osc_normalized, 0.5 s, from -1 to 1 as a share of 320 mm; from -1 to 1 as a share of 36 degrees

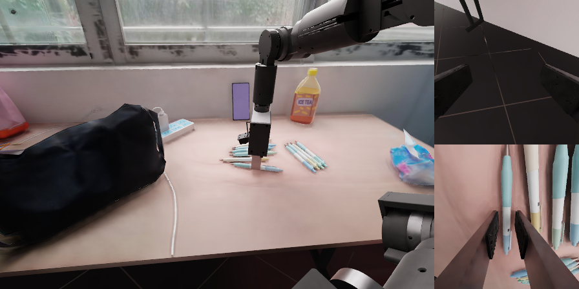R 453 -400 21, -1 -1 -100, 68 -73 0, 20. L 566 403 -370, 74 1 -67, 1 -100 0, 86. Base. Head -35 32. Camera 129 -43 370, 70 -49 -52, -57 -82 0

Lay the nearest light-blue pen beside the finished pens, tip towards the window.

[-0.001, -0.001, -0.016, -0.002, -0.001, -0.004, 0.54, 0.000, 0.000, 0.000, 0.000, 0.000, 0.000, -1.00, 0.000, 0.000, 0.000, 0.000, 0.000]
